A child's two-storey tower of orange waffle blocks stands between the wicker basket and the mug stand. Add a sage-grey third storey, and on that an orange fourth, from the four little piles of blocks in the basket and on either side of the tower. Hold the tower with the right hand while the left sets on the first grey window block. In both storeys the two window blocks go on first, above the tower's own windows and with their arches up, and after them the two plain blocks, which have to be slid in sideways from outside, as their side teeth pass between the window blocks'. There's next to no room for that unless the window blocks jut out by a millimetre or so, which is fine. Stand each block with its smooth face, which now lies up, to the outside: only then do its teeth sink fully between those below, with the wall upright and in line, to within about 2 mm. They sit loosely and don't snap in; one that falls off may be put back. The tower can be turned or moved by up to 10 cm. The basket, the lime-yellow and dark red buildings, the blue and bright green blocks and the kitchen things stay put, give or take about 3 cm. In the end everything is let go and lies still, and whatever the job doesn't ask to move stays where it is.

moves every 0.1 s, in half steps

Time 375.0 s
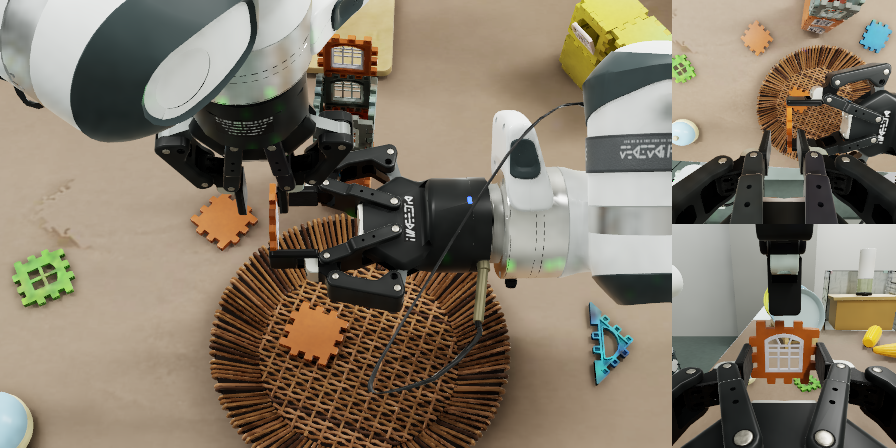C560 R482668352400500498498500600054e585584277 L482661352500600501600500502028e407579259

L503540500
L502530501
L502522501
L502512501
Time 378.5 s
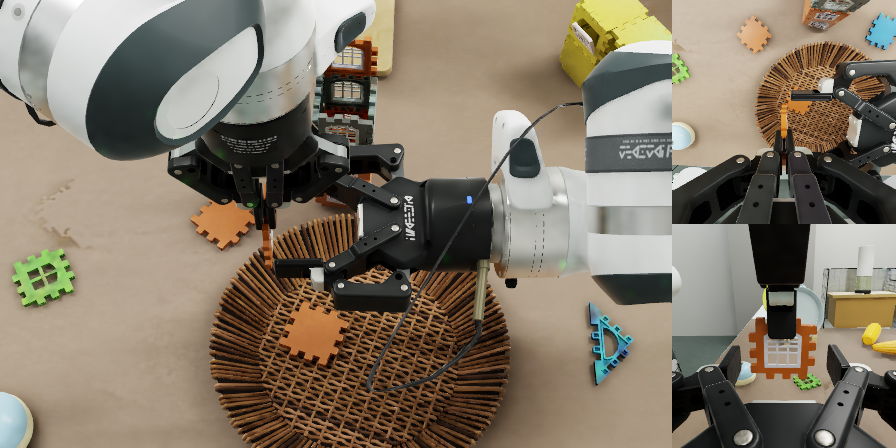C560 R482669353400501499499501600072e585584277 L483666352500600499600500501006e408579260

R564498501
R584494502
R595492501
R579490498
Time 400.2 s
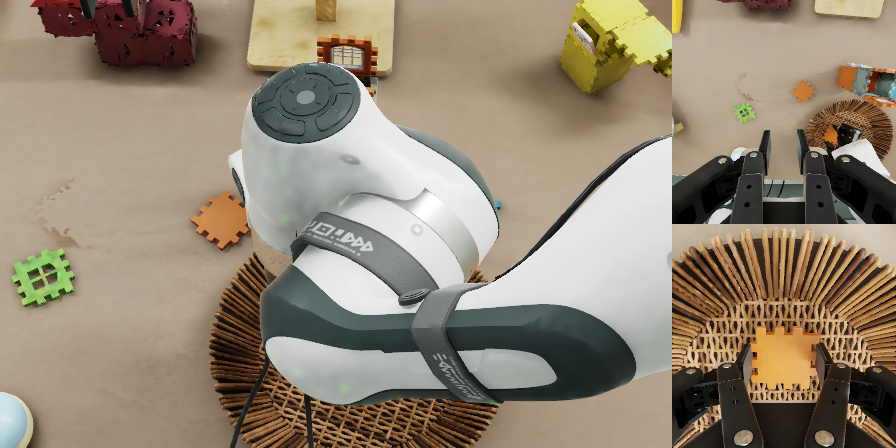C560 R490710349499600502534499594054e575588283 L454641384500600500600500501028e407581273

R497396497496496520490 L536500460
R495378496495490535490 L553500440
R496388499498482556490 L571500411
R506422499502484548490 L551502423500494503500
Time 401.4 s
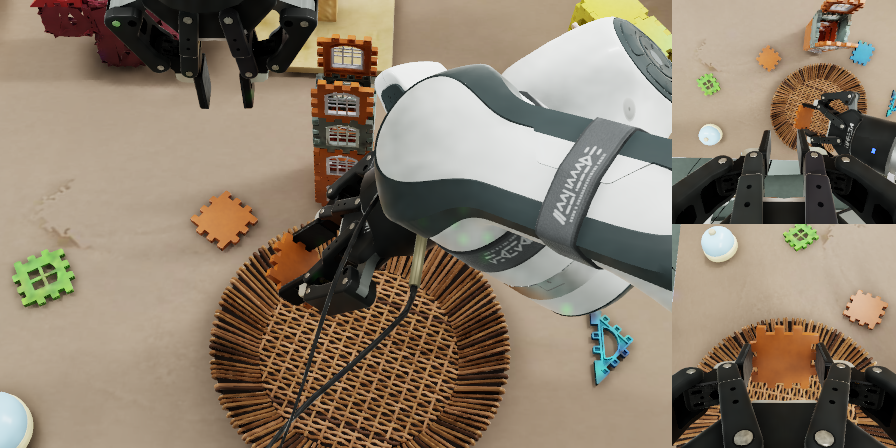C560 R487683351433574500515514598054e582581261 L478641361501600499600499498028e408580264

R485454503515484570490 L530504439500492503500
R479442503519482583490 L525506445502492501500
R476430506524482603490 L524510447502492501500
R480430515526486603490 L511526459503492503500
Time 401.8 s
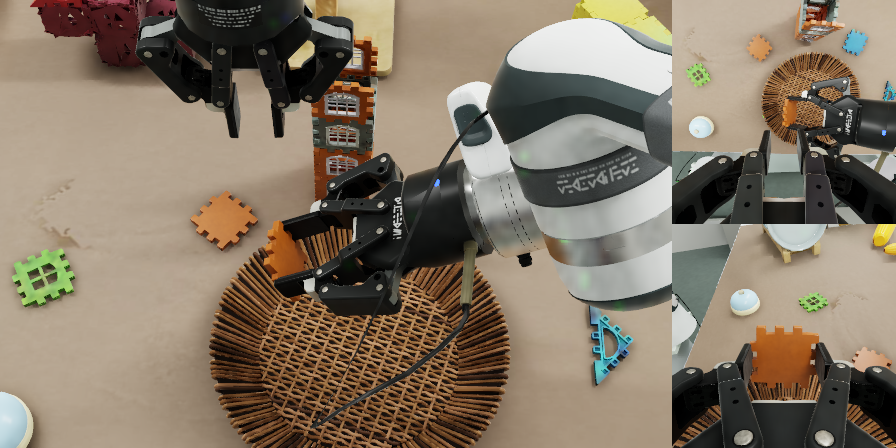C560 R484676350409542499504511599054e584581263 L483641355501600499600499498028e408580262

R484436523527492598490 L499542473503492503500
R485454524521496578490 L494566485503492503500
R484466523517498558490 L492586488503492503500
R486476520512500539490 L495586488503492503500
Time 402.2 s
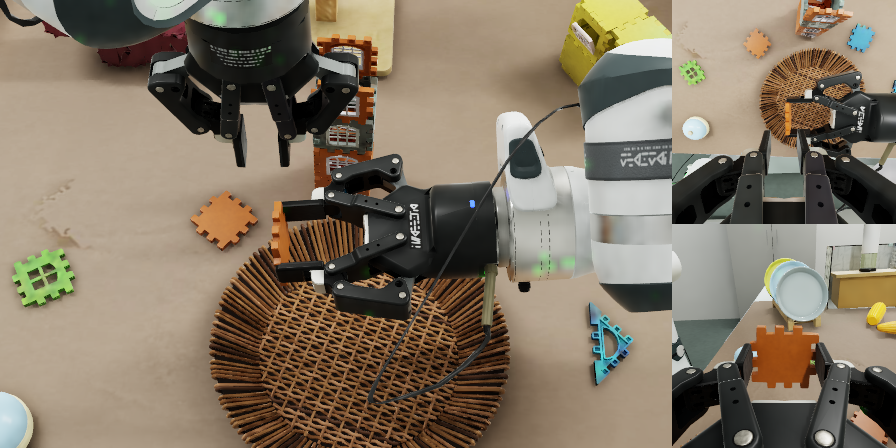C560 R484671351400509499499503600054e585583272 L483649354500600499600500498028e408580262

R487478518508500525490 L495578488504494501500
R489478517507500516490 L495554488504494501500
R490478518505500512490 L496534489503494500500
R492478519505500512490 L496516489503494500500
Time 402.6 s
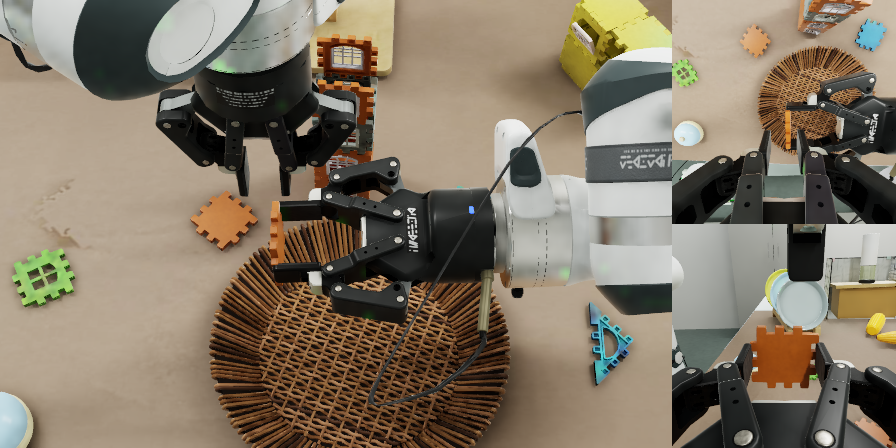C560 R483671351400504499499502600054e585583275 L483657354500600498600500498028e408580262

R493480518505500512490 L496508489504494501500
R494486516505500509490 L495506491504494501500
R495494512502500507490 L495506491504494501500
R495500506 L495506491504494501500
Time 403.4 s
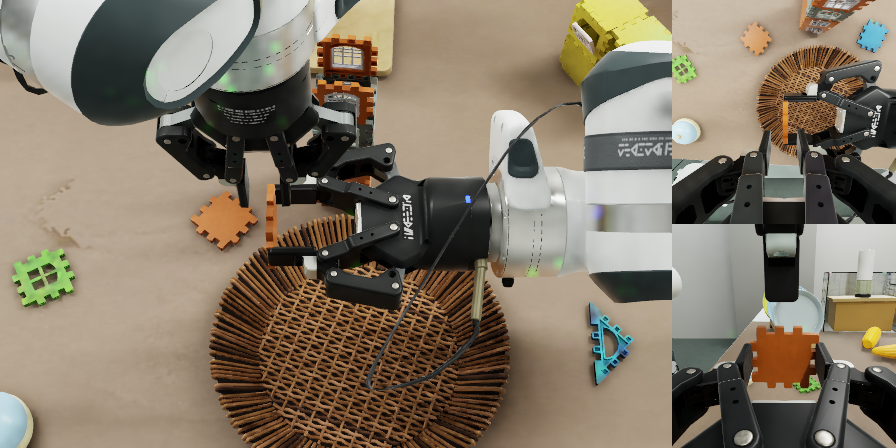C560 R482669353400499499499500600054e585584278 L483658352500600500600500501028e407579259

L496500502
L499500504
L499500504
L501500506
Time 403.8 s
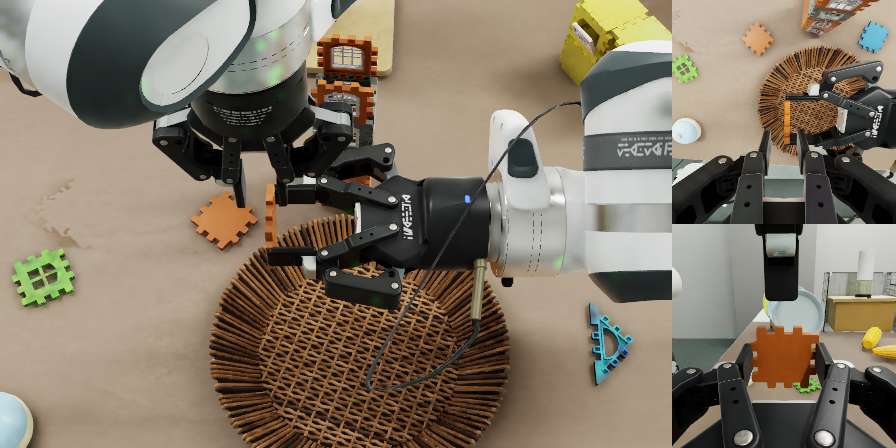C560 R482669353400499499499500600054e585584278 L482658352500600500600500502028e407579259

hold
hold
hold
hold
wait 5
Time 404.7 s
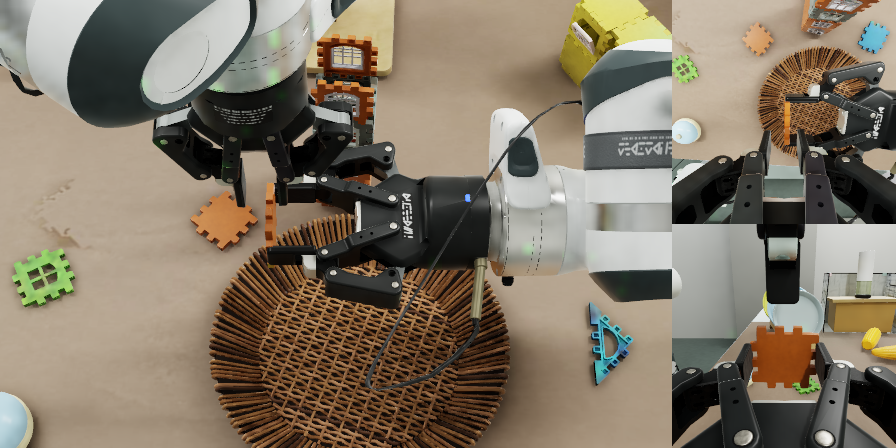C560 R482668353400499499499499600054e585584278 L482658352500600500600500502028e407579259

hold
R503502497
hold
hold
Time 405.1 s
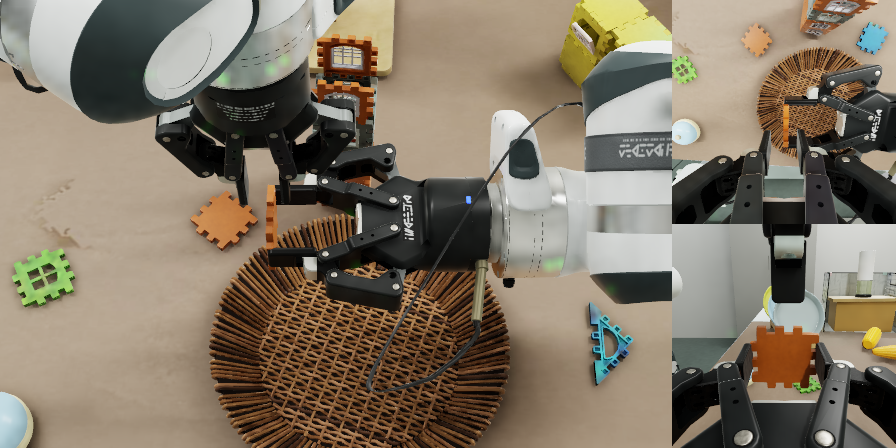C560 R482668353400499499499499600054e585584278 L483658353500600500600500502028e407579259

hold
hold
hold
hold
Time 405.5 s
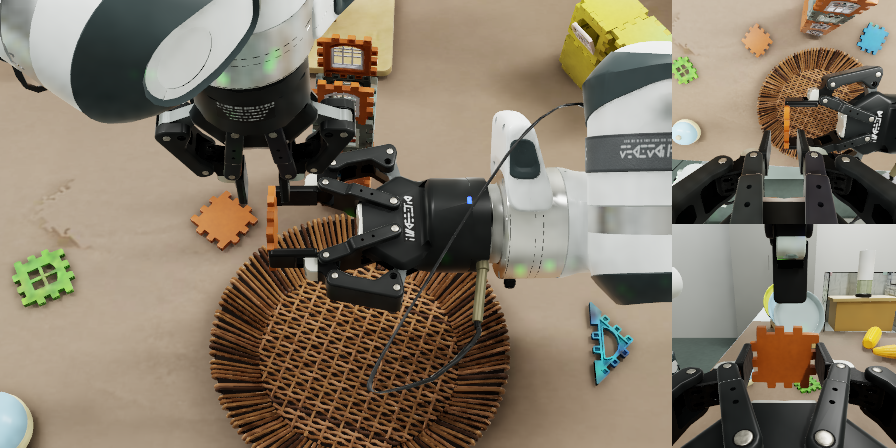C560 R482668353400499499499500600054e585584277 L483658353500600500600500502028e407579259

L498508496
L497516495
L498532493
L496546492
L497550495
L498548496
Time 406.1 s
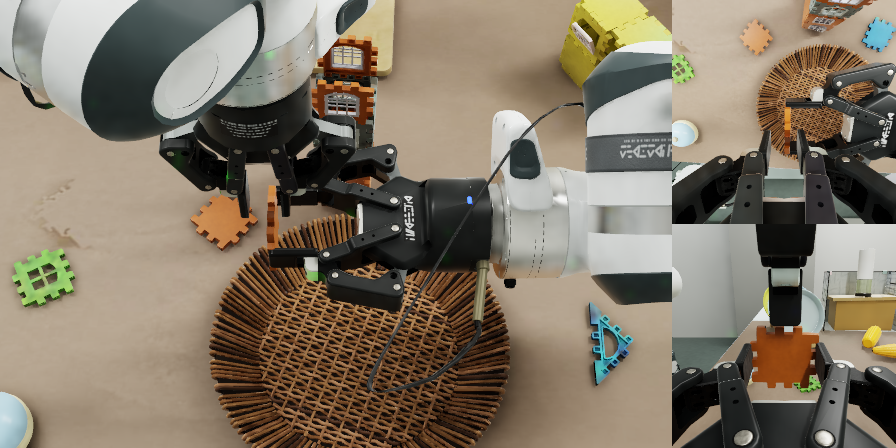C560 R482668353400499499499500600054e585584277 L483663352499600499600501501028e408579260

L497536497
L497528497
L497518497
L497512497
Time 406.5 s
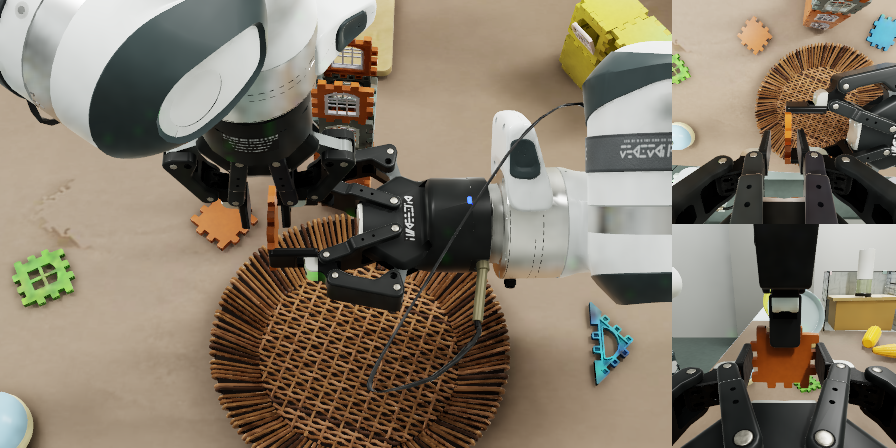C560 R482668353400499499499500600054e585584277 L483666352499600499600501501028e408580261

L497508497
L498506499
L497506497
L498502496
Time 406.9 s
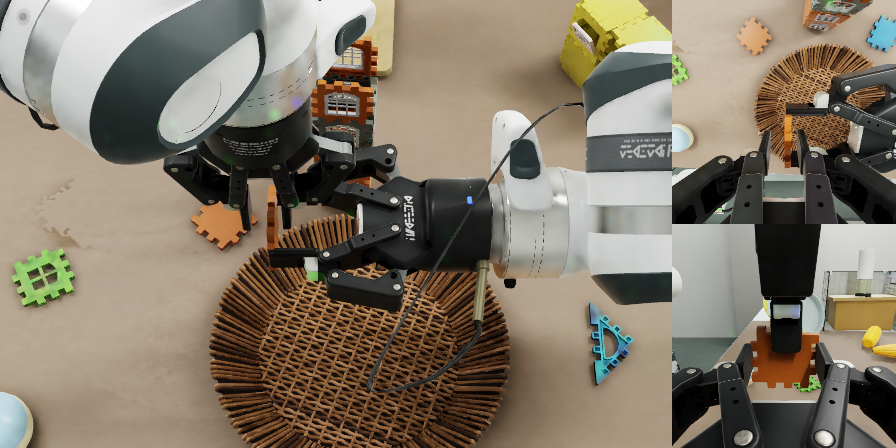C560 R482668353400499499499500600054e585584277 L483667352500600500600500501028e408580261

L498500496500500500472
L498496496500500500472
L498496496500500500474
L495496496500500500490
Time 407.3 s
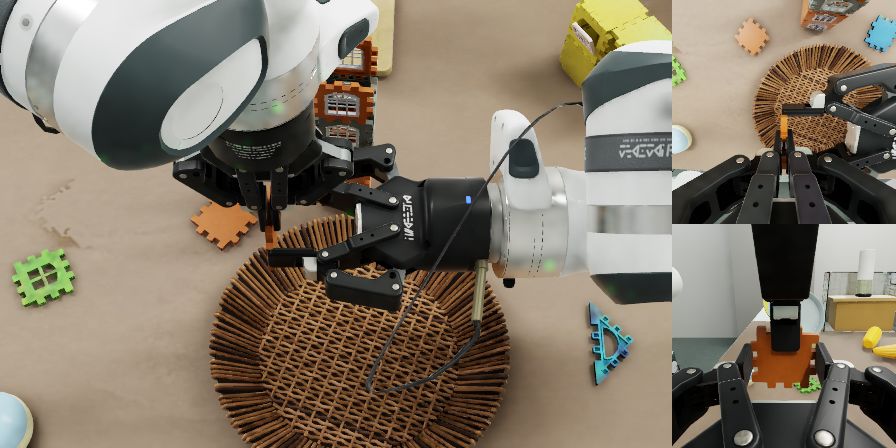C560 R482668353400499499499500600054e585584277 L483667352500600500600500501006e408580260

L493498496499500502494
L493498496499500502494
L493498496499500502494
L493498496
R502504501 L493498496
R502504501 L493498496
R502504501 L494498498
R503504503500500500518 L494498498
R503504503500500500518 L494498498
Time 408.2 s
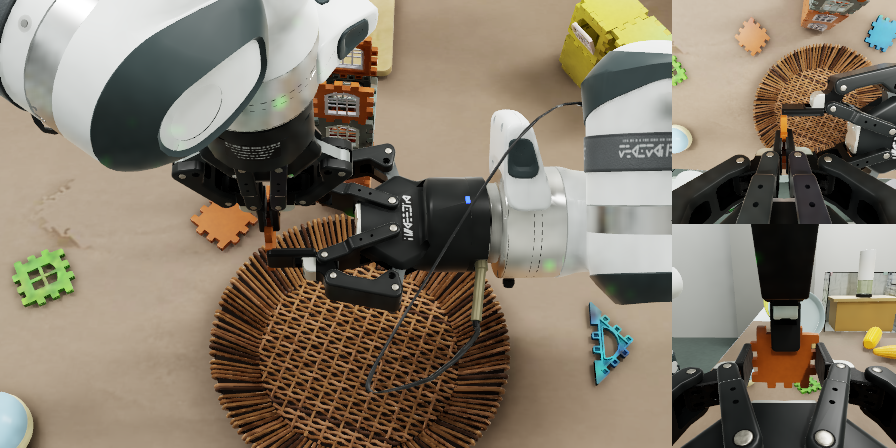C560 R482668353400499498498500600056e585584277 L483667352500600501600500501006e408579260

R503504503500500500518 L494498498
R502502501500500500514 L496498499
hold
R495502496 L504500501
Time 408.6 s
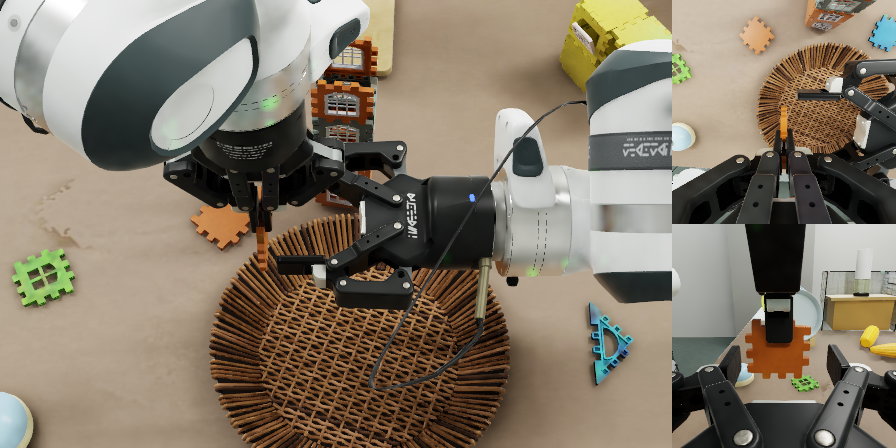C560 R483668353400500499499500600072e586584277 L482666352499600500600501501006e407579259

R495500496 L506502502
R495500496 L506502502
R495500496 L506502502
R495500496 L506502502
R495500496 L506502502
R497500497 L506502502
R506500499 L506502502
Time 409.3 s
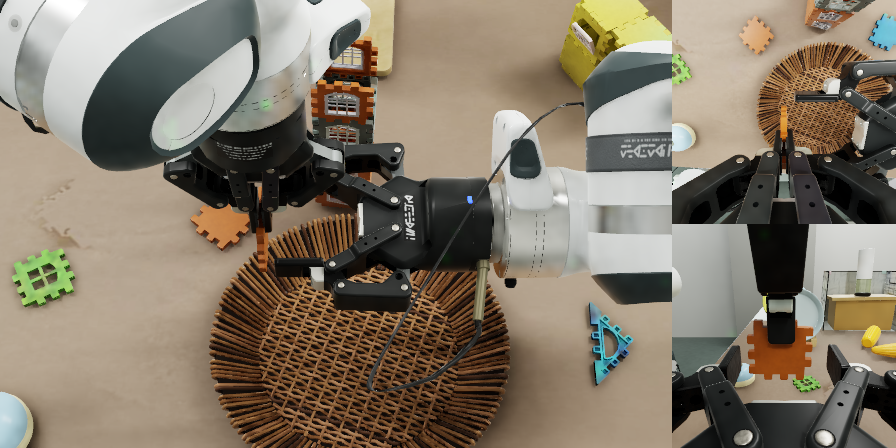C560 R482668353400500499499500600072e586584277 L482667352499600500600501501006e407579259

R516500500 L506502502
R538500501 L506500502
R564500501 L505498504
R584496487 L503498503
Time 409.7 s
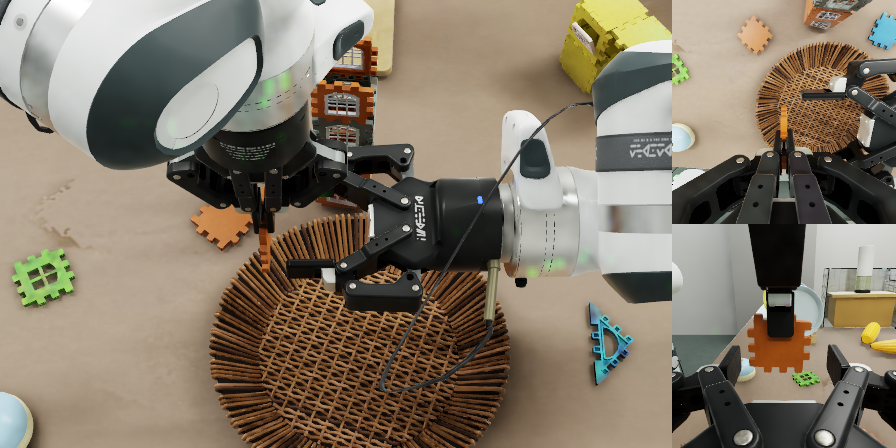C560 R486670353400501499499500600072e586584277 L482667352499600500600501501006e408579260

R595490470
R581486450
R564482439
R541482448
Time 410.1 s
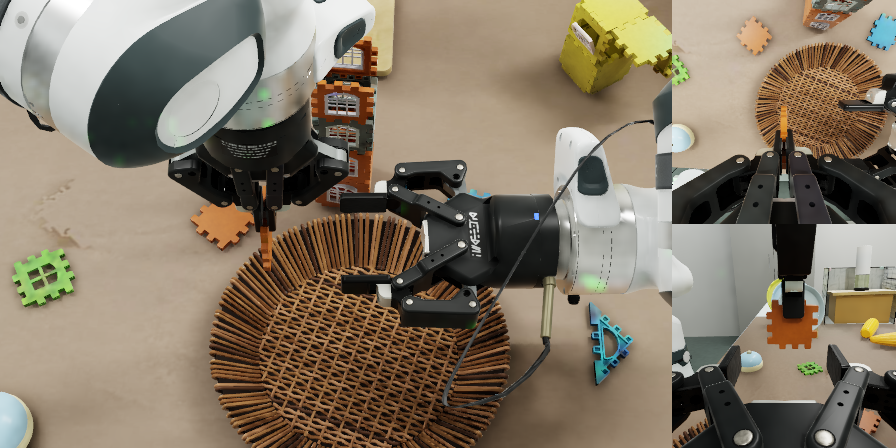C560 R496671349400500499499502600072e588583274 L482667352499600500600501501006e408579260

R526482462
R519482477
R516482487
R513484490
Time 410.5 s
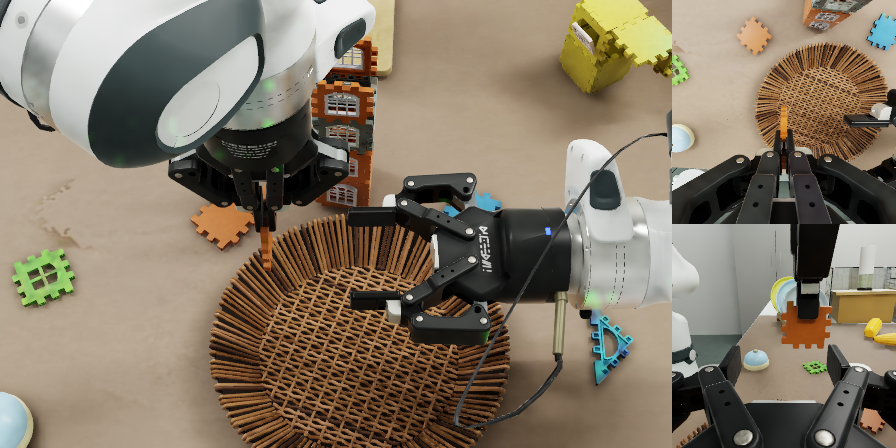C560 R497670346400500499499501600072e588582270 L482667352499600500600501501006e408579260

R512486492
R509492495
R505496497
hold
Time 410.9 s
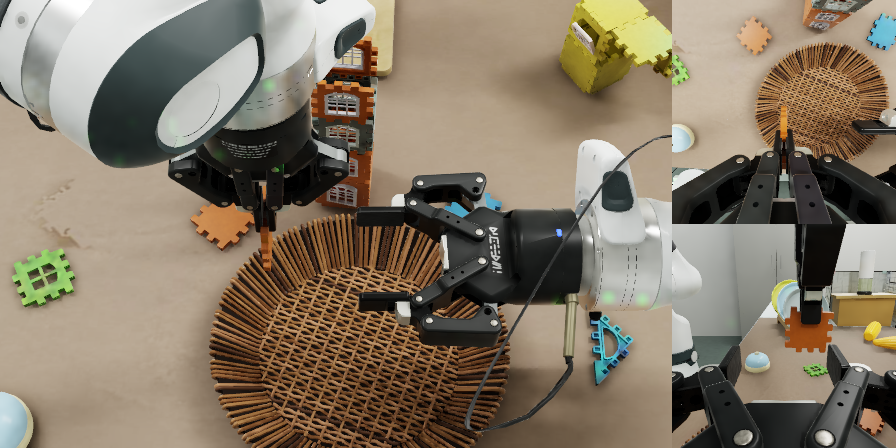C560 R498668345400499499499500600072e588581268 L482667352499600500600501501006e408579260

hold
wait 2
L506494508
L513488519
L534470547500502503494
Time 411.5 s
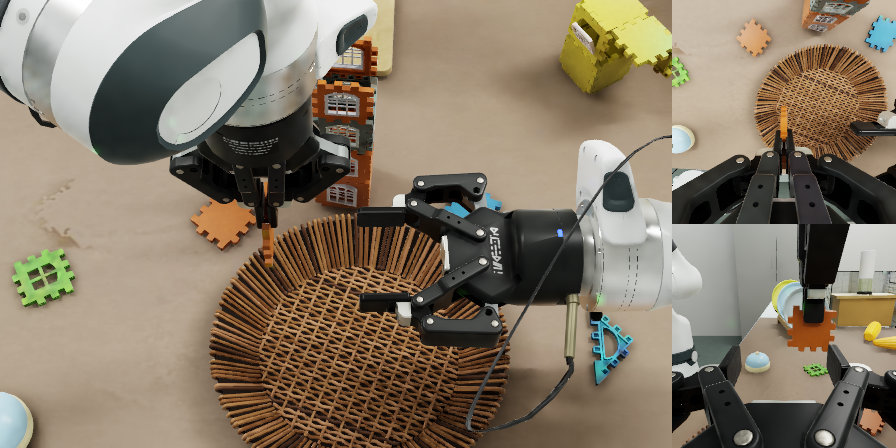C560 R499668345400499499499500600072e588581267 L483666353499600501600501500006e408580262

L555456572501504506494
L577444601499506507494
L595438623498508509494
L604450634495508509494
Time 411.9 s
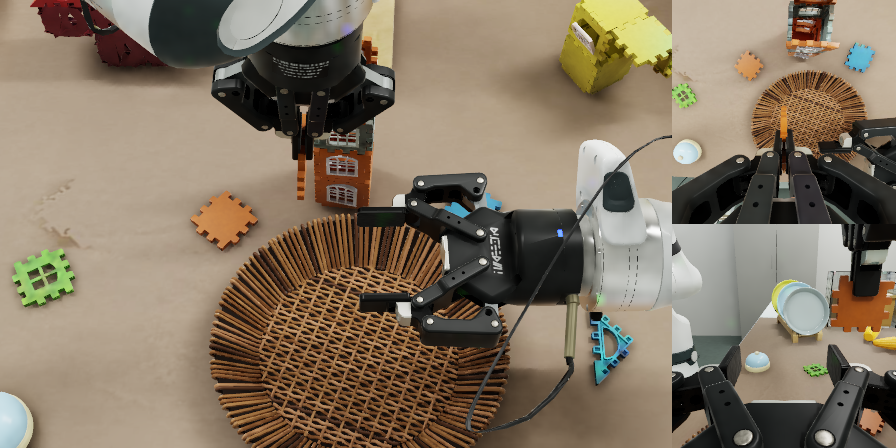C560 R499668345400499499499499600072e588581267 L491657365495600504600505495006e413582274

L609462641494508508494
L605482630492506506494
L600496617493504505494
L584510593495502503494
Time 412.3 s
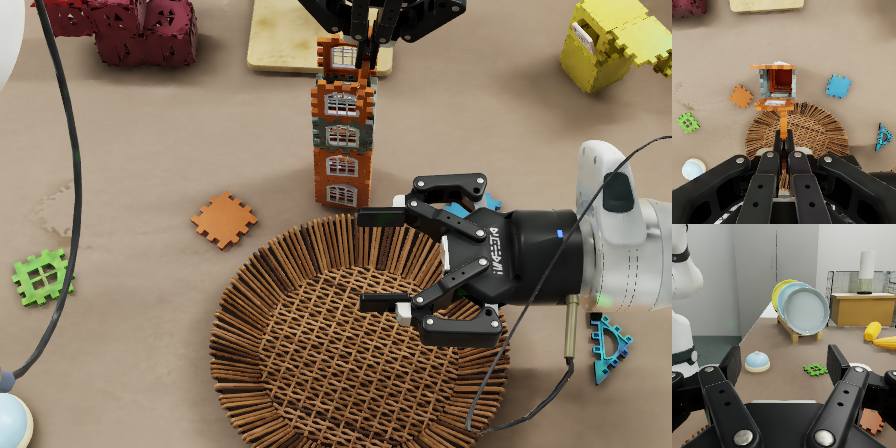C560 R499668345400499499499499600072e588581267 L503653383491600504599509491006e424592295

L571516575
L550528549
L533536533
L520548517
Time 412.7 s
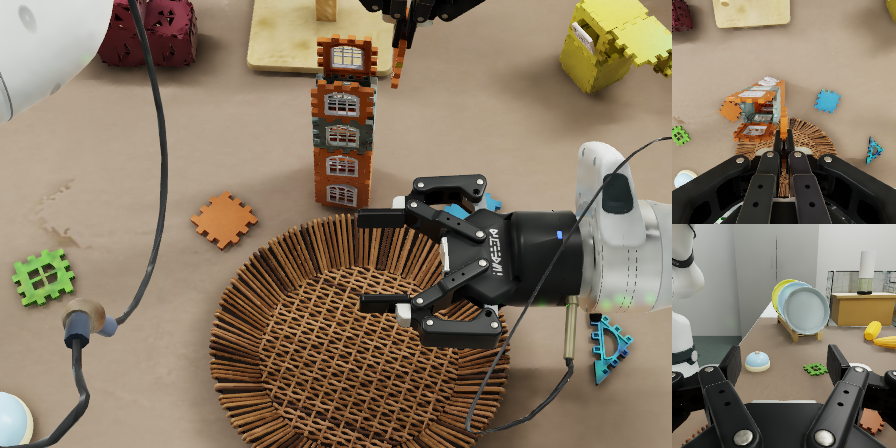C560 R499669345400499499499500600072e588581268 L510658390491600502599510490006e431601305

L511556509
L508556506
L506556505
L497548503
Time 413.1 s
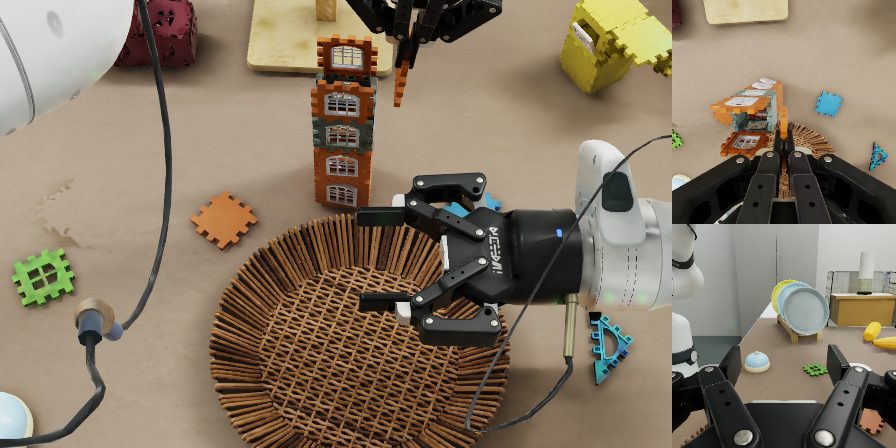C560 R498668346400499499499499600072e588581268 L511665390490600501599510490006e432603306

L492540504
L486528504
L482516503
L483508502
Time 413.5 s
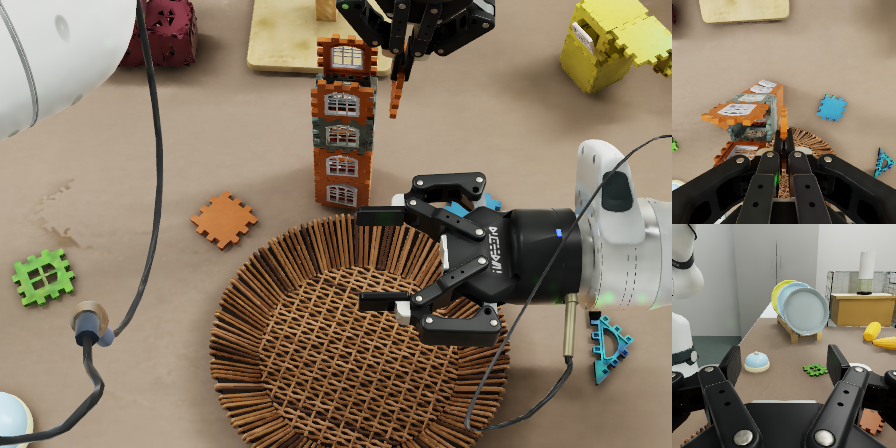C560 R498668346400499499499499600072e588581268 L510669391490599500599510491006e431603307

L484502500
L488500498
L493500496
L493500496
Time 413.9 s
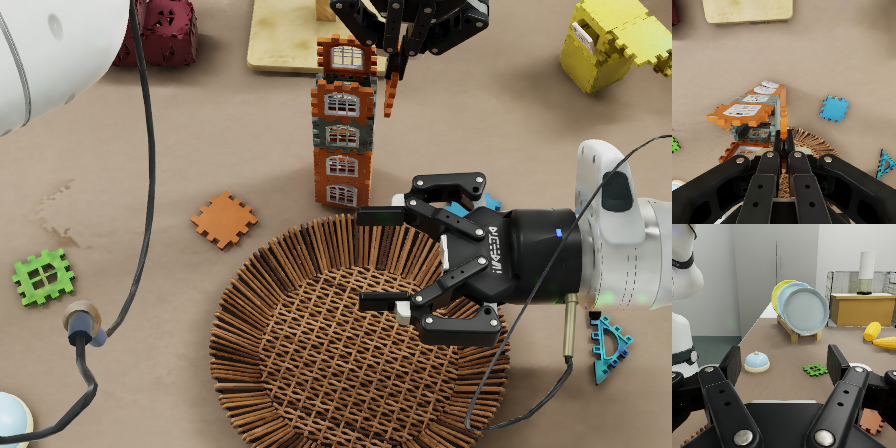C560 R498668346400499499499499600072e588581268 L509669391490599501599510491006e430602306

L494500498
L494502495
L495500496
L499502494
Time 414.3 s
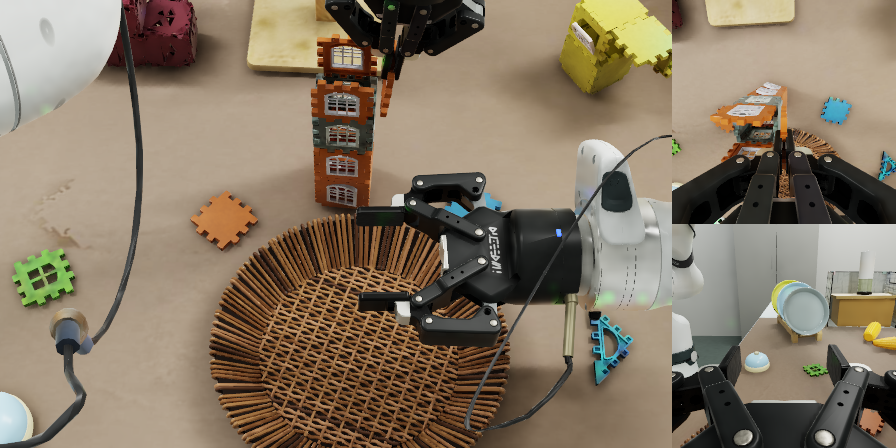C560 R498668346400499499499499600072e588581268 L508669391490599503599510491006e429600305

L501500496
hold
hold
hold
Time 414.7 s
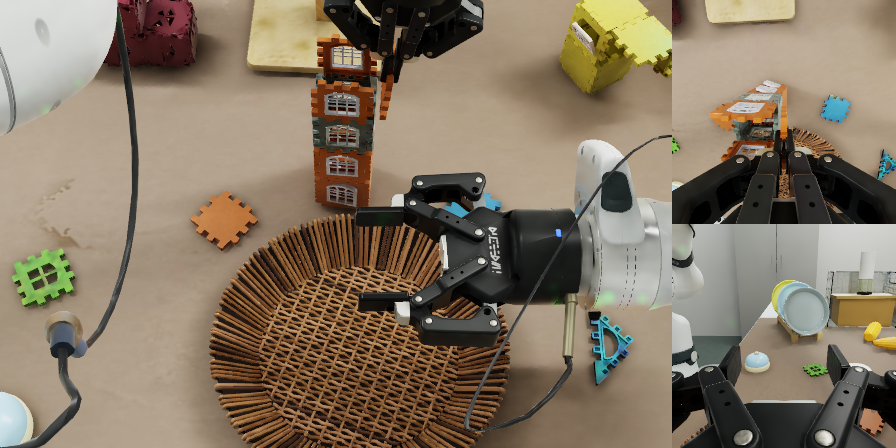C560 R498668346400499498498499600072e588581268 L508669391491600502599510492006e429600304

hold
hold
hold
hold
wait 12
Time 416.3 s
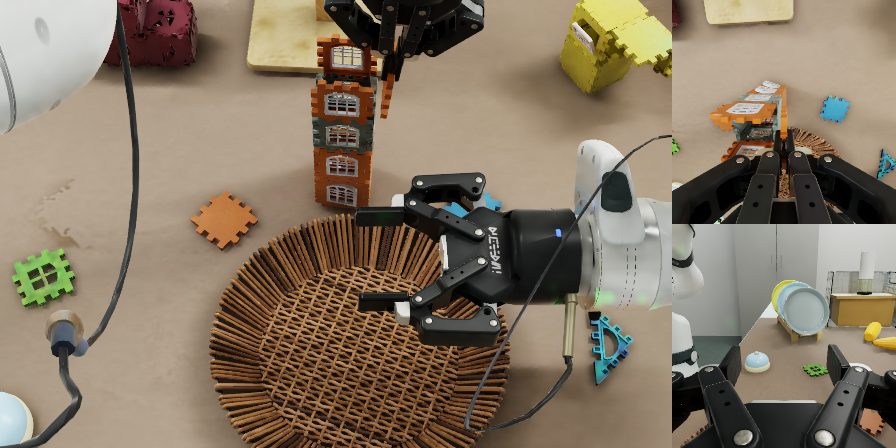C560 R498668346400499498498499600072e588581268 L508669391491600502599509491006e429600305

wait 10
L498500499
L497500497
L497502497
L494502498
L494502498
L494502498
L494502498
L494502498
L494502498
L494502498
L494502498
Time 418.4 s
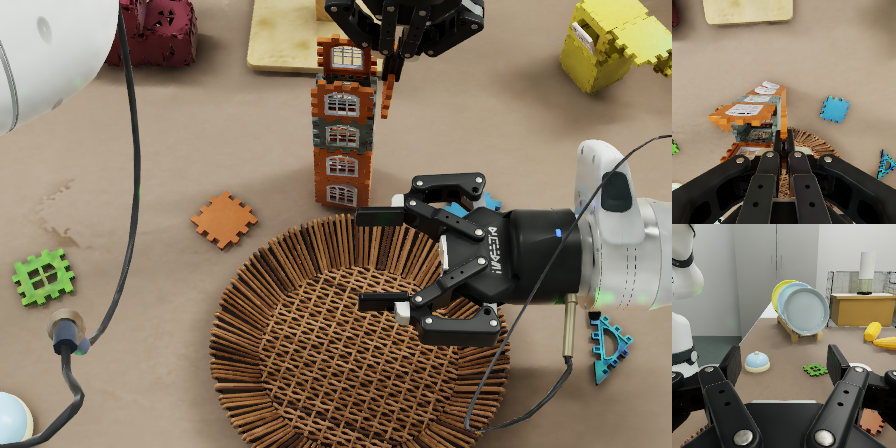C560 R498668346400499498498499600072e588581268 L508670391491600502599509491006e429600305

L494500498
L494500498
L496498499
L497496497
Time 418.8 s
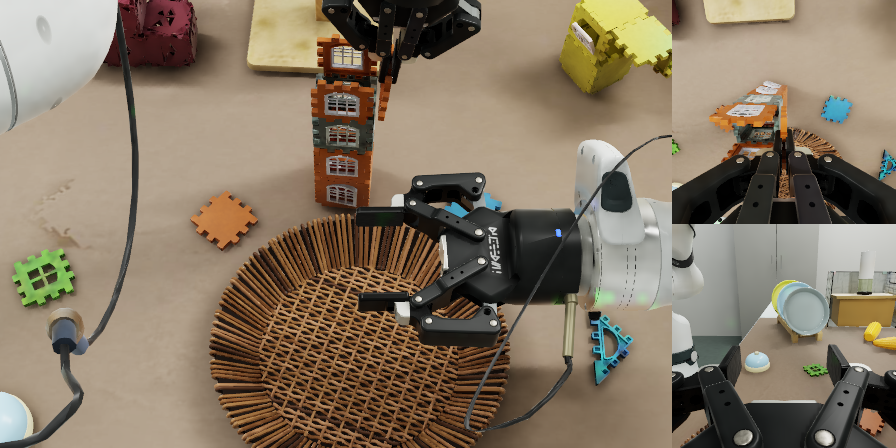C560 R498668346400499498498499600072e588581268 L507670391491600502599509491006e429600305

L498496499
L498496499
hold
hold
